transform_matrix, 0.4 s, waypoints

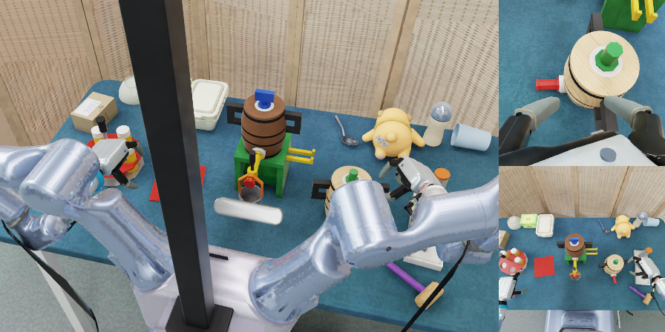R 386 -291 176, 7 63 -77, 99 8 15, 44, tips 3 67 133, 5 133 140, -7 87 84, -25 86 81, -44 91 80. L 298 295 174, 35 -43 -83, 94 15 32, 78, tips -1 47 137, -1 143 146, 11 83 87, 29 84 82, 48 90 80. Camera -438 -171 1050, 67 17 -72, 24 -97 0
right matrix: -0.153 0.986 0.071 0.386 0.773 0.075 0.630 -0.291 0.615 0.151 -0.774 0.176; gripper: 0.044; thumb: 0.003 0.067 0.133; index: 0.005 0.133 0.140; middle: -0.007 0.087 0.084; ring: -0.025 0.086 0.081; little: -0.044 0.091 0.080
left matrix: 0.014 0.935 0.353 0.298 0.889 0.150 -0.432 0.295 -0.457 0.320 -0.830 0.174; gripper: 0.078; thumb: -0.001 0.047 0.137; index: -0.001 0.143 0.146; middle: 0.011 0.083 0.087; ring: 0.029 0.084 0.082; little: 0.048 0.090 0.080

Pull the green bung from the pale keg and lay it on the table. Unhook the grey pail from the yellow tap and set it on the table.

right matrix: -0.170 0.966 -0.196 0.430 0.619 0.259 0.741 -0.250 0.767 0.004 -0.642 0.187; gripper: 0.041
left matrix: 0.044 0.977 0.208 0.313 0.786 0.095 -0.611 0.203 -0.617 0.190 -0.764 0.155; gripper: 0.076
